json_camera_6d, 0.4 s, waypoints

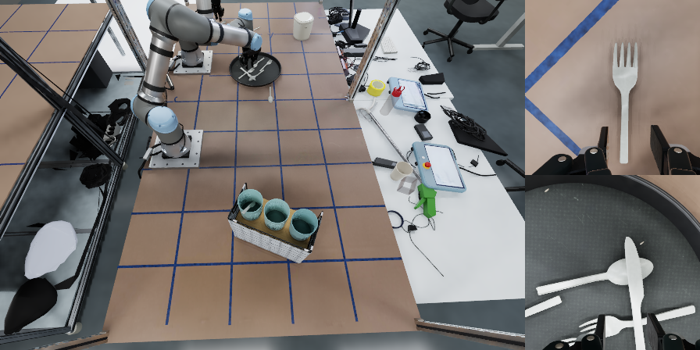R -84 -712 1476, 2 49 87, -84 48 -25, 40. L -348 -1241 1787, 0 48 88, 76 57 -31, 40. Camera 1022, 0 -48 -88
{"right": {"position": [-0.084, -0.712, 1.476], "rotation": [0.540, 0.730, -0.420, -0.841, 0.481, -0.246], "gripper": 0.040}, "left": {"position": [-0.348, -1.241, 1.787], "rotation": [0.648, -0.670, 0.362, 0.761, 0.570, -0.310], "gripper": 0.040}}

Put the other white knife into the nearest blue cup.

{"right": {"position": [-0.120, -0.727, 1.496], "rotation": [0.624, 0.686, -0.375, -0.782, 0.543, -0.306], "gripper": 0.040}, "left": {"position": [-0.349, -1.241, 1.788], "rotation": [0.646, -0.672, 0.363, 0.764, 0.567, -0.309], "gripper": 0.040}}
